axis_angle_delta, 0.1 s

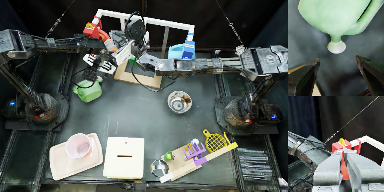R 157 111 383, 67 75 0, 75 -67 0, 0. L 194 223 74, 3 25 -97, 37 90 24, 57. Camera -317 -1 840, 45 -1 -89, 2 -100 2

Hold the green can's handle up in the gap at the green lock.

left position: 0.2 0.6 -2.3; rotation: 0.07 0.01 1.00 0.4; gripper: 5.8
